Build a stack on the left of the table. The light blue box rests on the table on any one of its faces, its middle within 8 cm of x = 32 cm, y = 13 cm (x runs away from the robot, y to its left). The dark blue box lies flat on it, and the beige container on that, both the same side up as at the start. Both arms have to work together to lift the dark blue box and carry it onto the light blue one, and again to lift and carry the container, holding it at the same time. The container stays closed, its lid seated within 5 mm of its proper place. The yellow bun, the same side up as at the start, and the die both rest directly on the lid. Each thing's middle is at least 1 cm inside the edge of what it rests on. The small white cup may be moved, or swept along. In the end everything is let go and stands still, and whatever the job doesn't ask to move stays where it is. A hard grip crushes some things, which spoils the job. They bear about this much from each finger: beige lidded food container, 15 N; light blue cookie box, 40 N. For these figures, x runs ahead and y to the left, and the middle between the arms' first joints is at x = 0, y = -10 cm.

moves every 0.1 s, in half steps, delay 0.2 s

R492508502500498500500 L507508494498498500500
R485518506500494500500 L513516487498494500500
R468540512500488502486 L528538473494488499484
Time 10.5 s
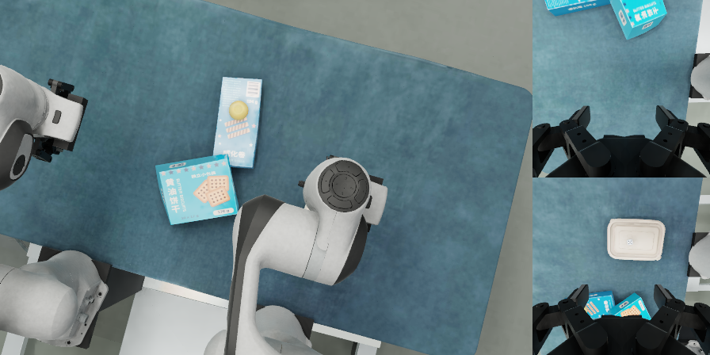C586 R520777258500600501474501403085e489692143 L398776290500600501473501404085e368692174

R453562517500482502486 L543558457492482500484
R448566516499484504487 L545560456492484500486
R441576518497482505486 L550568453491482498483
R438580523498480507486 L554570452491480498484
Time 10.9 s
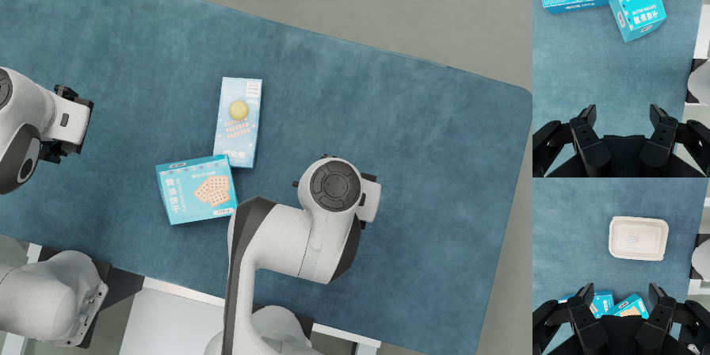C586 R516781259501600502479502402071e490692144 L401780286499600498478498402069e368692174

R432584526498478507487 L560576449489476498486
R443570522498482507500 L548562460491482498500
R443572520496482507486 L548564460489482498484
R441574520498482509486 L551568457489480498484
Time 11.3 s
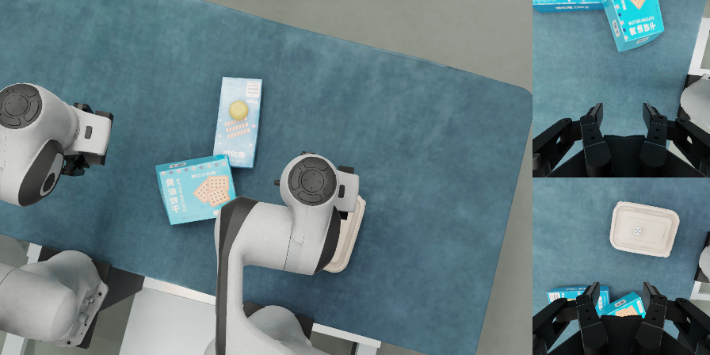C586 R509791262500600501489501401057e492690148 L408789279499600495487495401053e369692174

R434582524498480509487 L557576454487478499486
R445568517498484507500 L548564462489482498500
R443572518496482507486 L550566459487482499484
R441574518496482507486 L551570457487480499484
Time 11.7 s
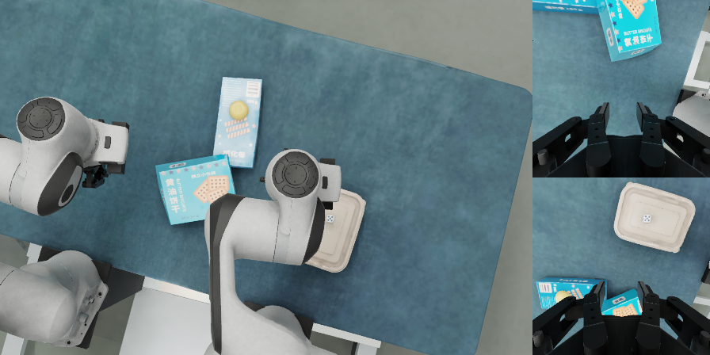C586 R502799264499600501497501400043e494687155 L414797273500600491496491400037e369691176

R437580521498480507487 L554574452487478499485
R445570517498484507500 L548566458488482501500
R448566514498486507490 L542560461490482500488
R455558511498488507490 L537554466490484500488
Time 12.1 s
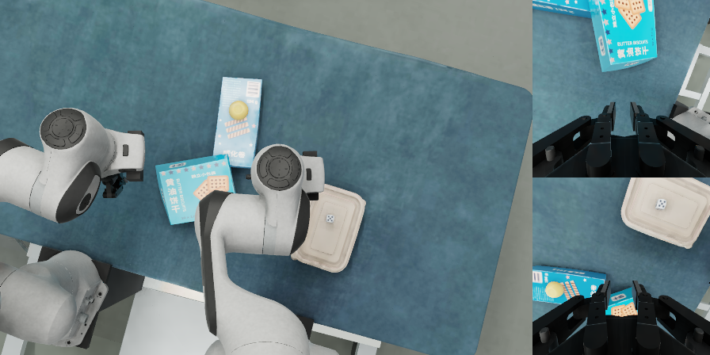C586 R495808267498600501506501400030e496685164 L420805268501599487504487401020e371689180

R459552510497488505490 L536548469492486500490
R463546509497490505500 L532544472492488500500
R465540508497492505500 L529540475492488500500
R469534509497492505500 L525536477494490499500
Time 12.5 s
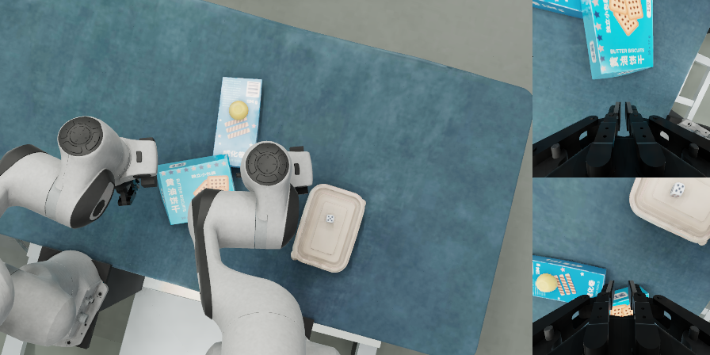C586 R491814268497600500512500401020e496684171 L424810264502599484510484402008e372688184

R473526508497494505500 L518530481494492499500
R476524510498496507500 L516528482494492499500
R474524510499496506500 L518528481494492499500
R474526510499496504500 L520528481496492499500
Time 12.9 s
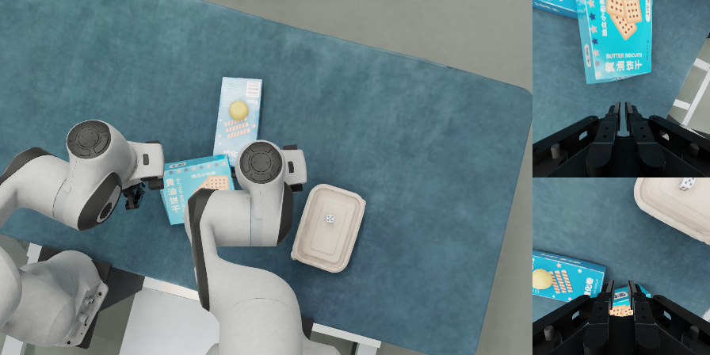C586 R489817269497600499515500401020e496684175 L426813262502598483513483402008e373687186

R473528508497494505500 L520530481496492499500
R475526508497496505500 L518526481496492499500
R479522507497496505500 L513522485496494499500
R481518507 L511520487496496501500e518496514
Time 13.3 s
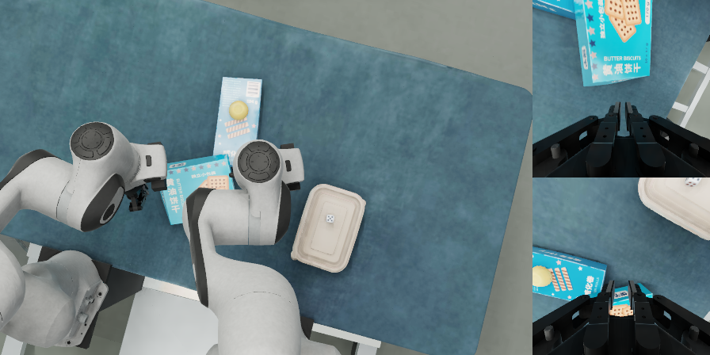C586 R487819269496600500516500401020e496683177 L428814261503598482515482403008e374687187

R483514506 L510518489496496501500e517496512
R483512506 L508516490
R483512506 L505516495496494501500
R483514506 L503514497496494499500
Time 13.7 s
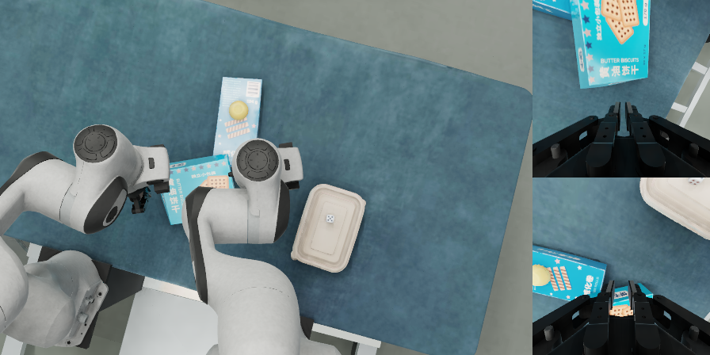C586 R487819269496600499517500401020e496683178 L429815260503598482514482403008e374687188

R482514504 L503514497496494499500
R487512505 L503514497496494499500
R489510505 L503514497496496499500
R491510504 L501514498496496499500
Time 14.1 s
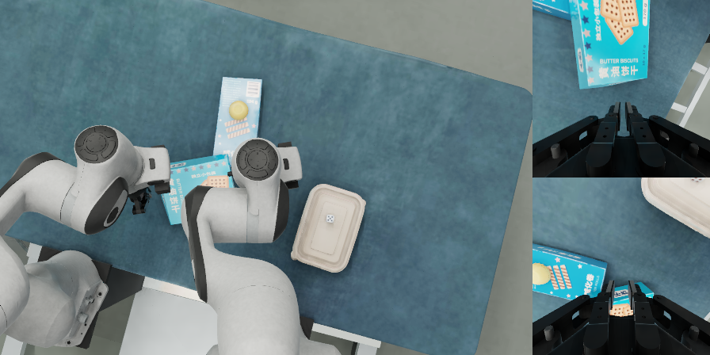C586 R486820270495600499517500402020e496683179 L429815260503598482515482403008e374687188

R491508504 L501514498496496499500
R490508502 L501514498496496499500
R490508502 L503514497496496499500
R490508502 L503514495496496499500
R490508502 L501514498
R490508502 L501512498
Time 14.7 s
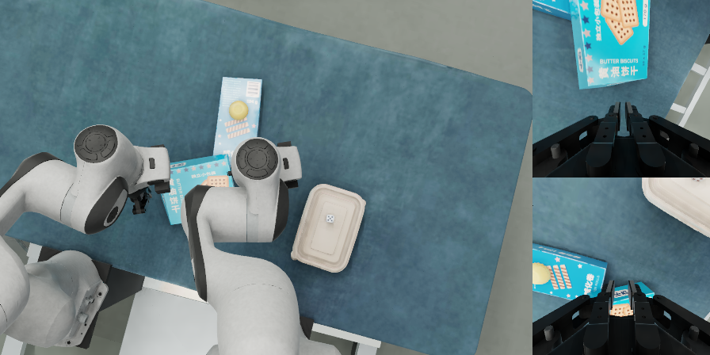C586 R486820270495600499517500402020e496683179 L429815260503598481516481403008e375686188

R493508504 L502512500
R495508503 L502510500
R497504503 L502510500
L501510498
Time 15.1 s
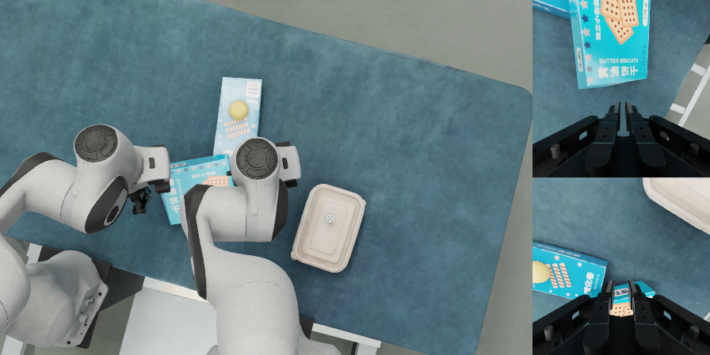C586 R485820270494600499518500402020e496683180 L429816260503598481516481403008e375686188

L503510497
L503510497
L503510497
L501510498
L501510498
L502510500
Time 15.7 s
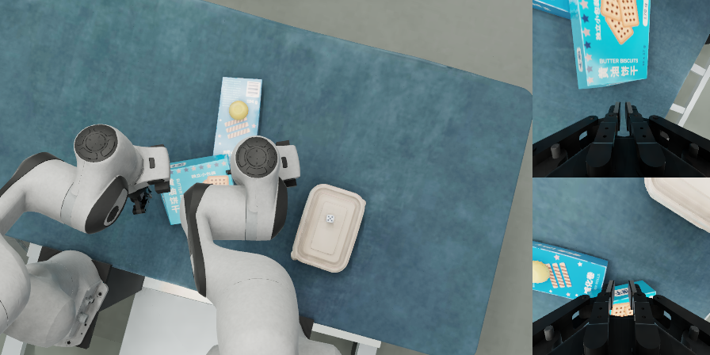C586 R485821270494600498518499402020e496683181 L429816260503598481516481403008e375686188

L502508500
L502508500
L502506500
L500506500
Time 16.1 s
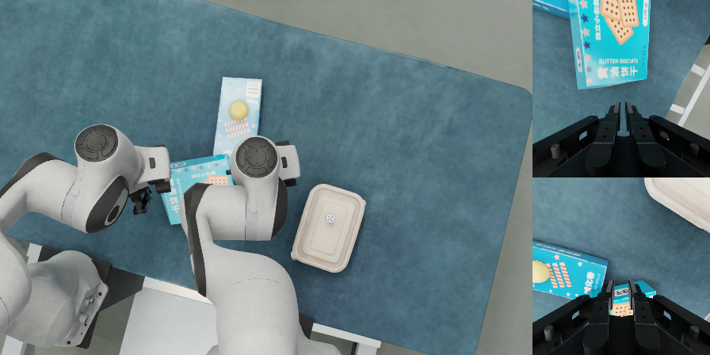C586 R485821270494600498518500402020e496684182 L429816260503598481516480403008e375686189

R493508496 L493514498
R483514490500502500500 L486520495
R476544487 L486548493
R473570484 L488574493
R484566483 L492566494
R488580484 L501578494
R489586490498506499500 L509586496
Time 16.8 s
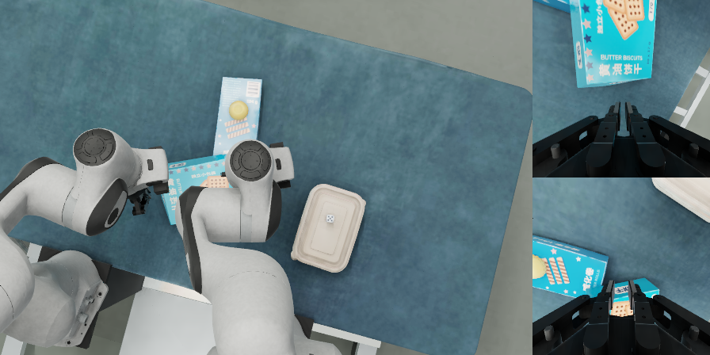C586 R482825270494600499519501402020e495684185 L427821260504598482518482403008e377686192

R492566494500506498500 L512570497
R488558493 L515564494496504499500
R486548493 L518554496496504499500
R478534495 L529538501
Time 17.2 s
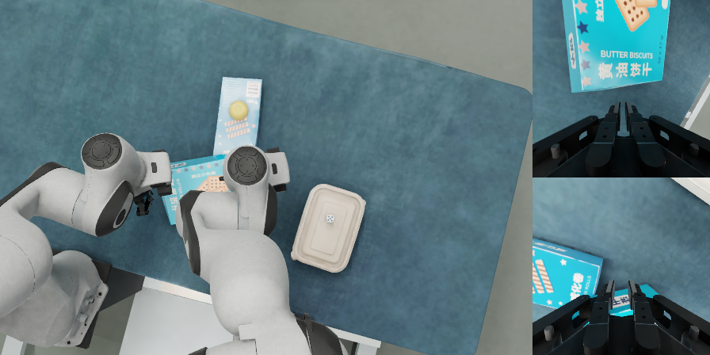C586 R480837268494600499519500402020e494686198 L427833259503598482518482403008e383684205

R472522496 L538526503
R464512496 L549516507
R456504496 L555510507
R458498498 L553504506
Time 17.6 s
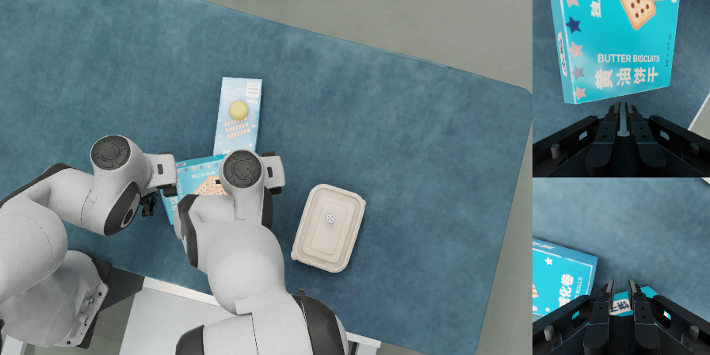C586 R477842267494600498518499402020e493687203 L430837259503598481517481403008e387684212

R456494496 L553498506
R456472496 L551478506
R456452496 L551458506
R456420496 L551432506
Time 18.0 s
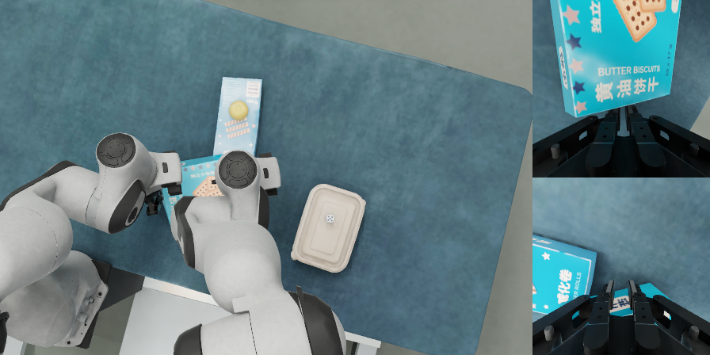C586 R476842267494600498516499401020e493687202 L431838260503598481517480403008e388684214

R458392496 L550404513
R458386496 L550398519505504497500
R458392498 L551400523509504496500
R458418496 L550422521509506496500
